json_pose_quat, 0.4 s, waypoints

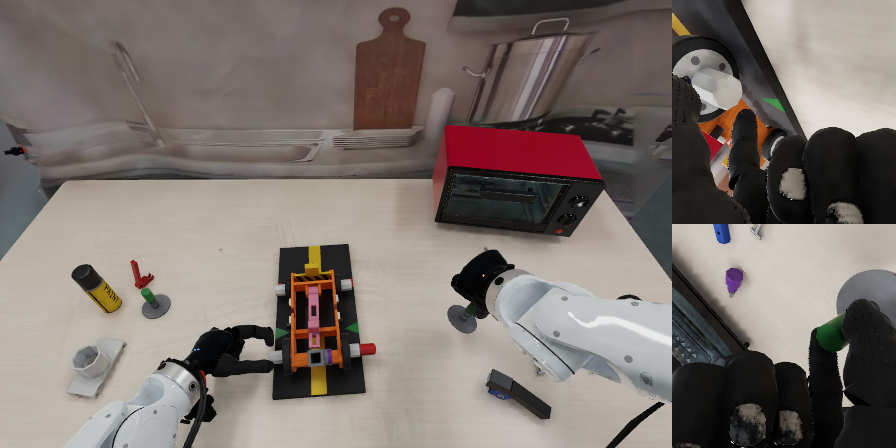R 435 -254 111, -7 5 -100, -100 0 7, 13, tips 2 -142 189, 6 -165 183, -4 -127 90, 6 -125 86, 10 -127 69. L 371 123 53, -2 -87 -48, 96 12 -25, 32, tips -28 137 190, -22 173 183, -11 134 94, -1 132 79, 10 126 67. Camera 93 -15 699, 68 1 -73, 0 -100 -2
{"right": {"position": [0.435, -0.254, 0.111], "rotation": [0.008, 0.706, -0.707, -0.042], "gripper": 0.013, "thumb": [0.002, -0.142, 0.189], "index": [0.006, -0.165, 0.183], "middle": [-0.004, -0.127, 0.090], "ring": [0.006, -0.125, 0.086], "little": [0.010, -0.127, 0.069]}, "left": {"position": [0.371, 0.123, 0.053], "rotation": [0.300, 0.521, 0.686, -0.410], "gripper": 0.032, "thumb": [-0.028, 0.137, 0.190], "index": [-0.022, 0.173, 0.183], "middle": [-0.011, 0.134, 0.094], "ring": [-0.001, 0.132, 0.079], "little": [0.010, 0.126, 0.067]}}

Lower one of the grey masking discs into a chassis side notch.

{"right": {"position": [0.446, -0.165, 0.132], "rotation": [-0.128, 0.671, -0.694, -0.226], "gripper": 0.000}, "left": {"position": [0.371, 0.125, 0.054], "rotation": [0.300, 0.522, 0.686, -0.410], "gripper": 0.034}}
